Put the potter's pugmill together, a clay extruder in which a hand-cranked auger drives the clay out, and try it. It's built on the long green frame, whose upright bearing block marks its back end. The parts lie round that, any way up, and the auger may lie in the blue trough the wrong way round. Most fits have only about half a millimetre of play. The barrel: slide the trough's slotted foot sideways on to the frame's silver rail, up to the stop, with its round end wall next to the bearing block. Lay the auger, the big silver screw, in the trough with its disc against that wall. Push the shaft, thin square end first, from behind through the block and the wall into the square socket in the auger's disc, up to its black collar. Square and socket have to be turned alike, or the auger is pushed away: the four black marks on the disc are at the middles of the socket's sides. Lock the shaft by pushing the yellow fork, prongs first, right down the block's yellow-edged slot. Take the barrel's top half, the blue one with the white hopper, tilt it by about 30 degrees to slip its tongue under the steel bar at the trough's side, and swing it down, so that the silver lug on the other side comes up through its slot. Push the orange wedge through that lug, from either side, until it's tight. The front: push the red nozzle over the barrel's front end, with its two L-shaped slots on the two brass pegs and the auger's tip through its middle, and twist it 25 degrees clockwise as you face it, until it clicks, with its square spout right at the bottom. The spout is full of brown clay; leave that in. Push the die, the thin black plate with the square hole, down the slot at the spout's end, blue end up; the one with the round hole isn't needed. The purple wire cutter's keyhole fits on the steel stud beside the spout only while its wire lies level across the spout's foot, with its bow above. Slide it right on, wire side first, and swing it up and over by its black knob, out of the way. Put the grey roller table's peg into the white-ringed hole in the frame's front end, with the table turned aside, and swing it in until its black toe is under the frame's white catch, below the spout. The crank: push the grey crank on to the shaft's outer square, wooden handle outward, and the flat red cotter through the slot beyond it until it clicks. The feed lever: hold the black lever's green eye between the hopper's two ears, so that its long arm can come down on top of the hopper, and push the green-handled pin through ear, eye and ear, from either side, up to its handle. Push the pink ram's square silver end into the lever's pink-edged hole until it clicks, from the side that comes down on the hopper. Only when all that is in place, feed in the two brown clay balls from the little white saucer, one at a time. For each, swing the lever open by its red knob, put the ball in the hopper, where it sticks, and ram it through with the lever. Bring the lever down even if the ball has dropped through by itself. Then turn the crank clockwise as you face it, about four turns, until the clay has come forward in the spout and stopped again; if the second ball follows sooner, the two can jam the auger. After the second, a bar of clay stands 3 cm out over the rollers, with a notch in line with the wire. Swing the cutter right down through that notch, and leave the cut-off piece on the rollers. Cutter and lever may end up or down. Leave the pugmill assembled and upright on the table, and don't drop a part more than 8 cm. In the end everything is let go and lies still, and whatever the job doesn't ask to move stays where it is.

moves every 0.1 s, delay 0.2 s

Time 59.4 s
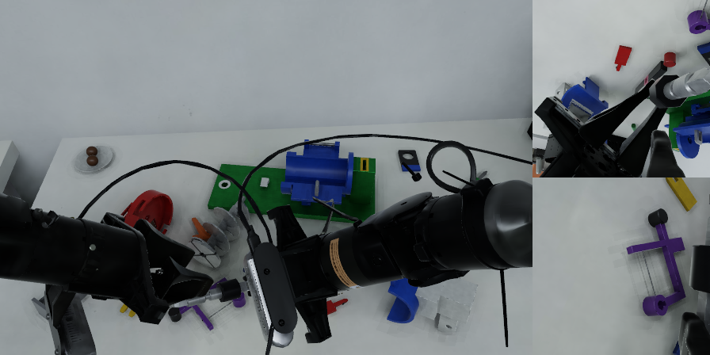C546 R488616320433570524474447581010 L477602316564573525449515585039

R494492501
R495493502
R498496501
R499498500
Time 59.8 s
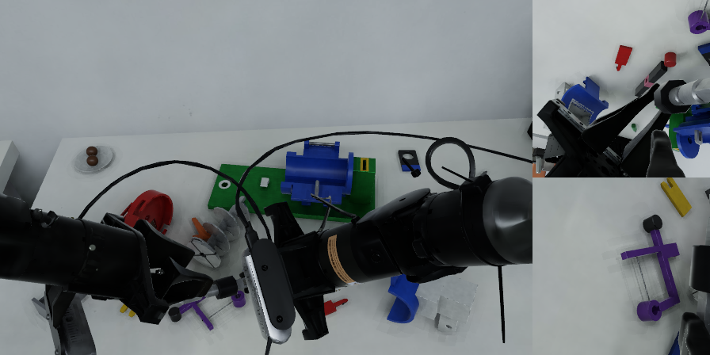C546 R487615321432569523474447581010 L477602316564573525449515585039

hold
hold
L506506501499501502500
L512511502499502503500
L511510503499502503500
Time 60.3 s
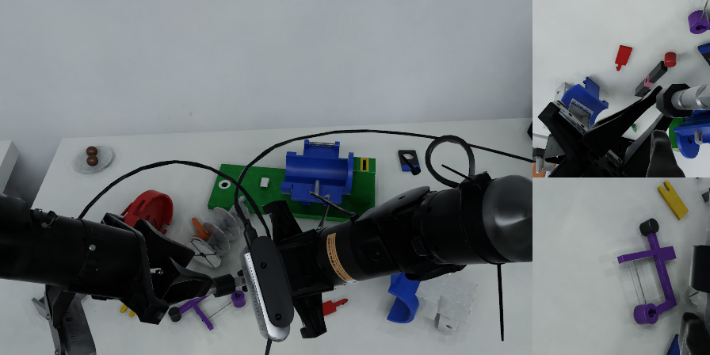C546 R487614321431569523474447581010 L477602316564573525449516585039

L510508506
L509506508
L509505509
L508504509503499500500
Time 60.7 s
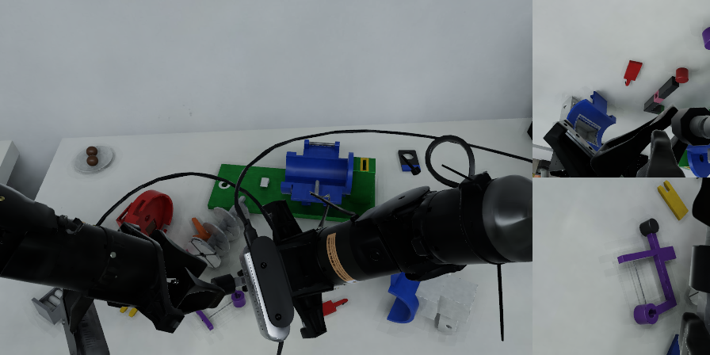C546 R487614321431569523474447581010 L480607315563575521451518585039

L506502508503499500500
L506502507
L506504506
L507505505
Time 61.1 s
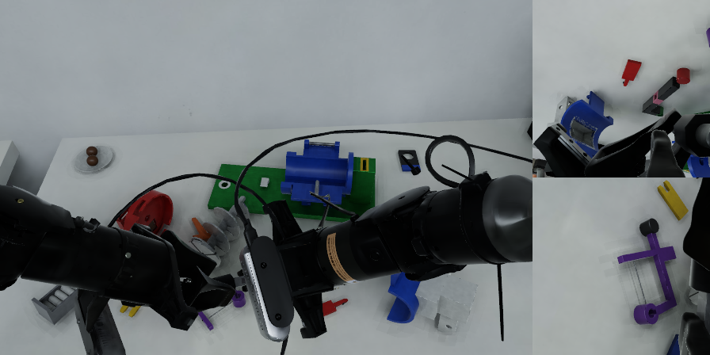C546 R487614321431569523474447581011 L482609316563575522450517585039

L505504504
L503502504
L502500503
L501500502
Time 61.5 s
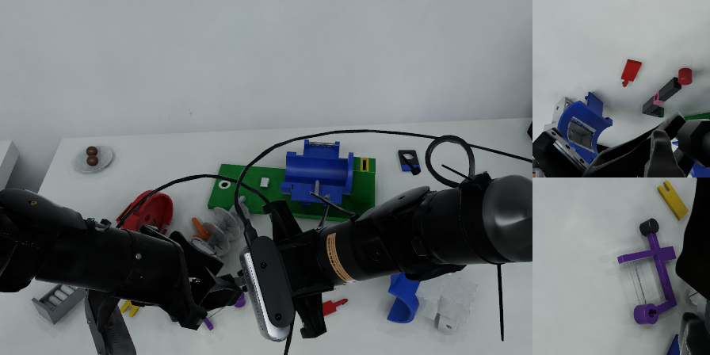C546 R487614321431569523474447581011 L484610317563574522450517585039

L501499502
L501499502
L501499502
hold
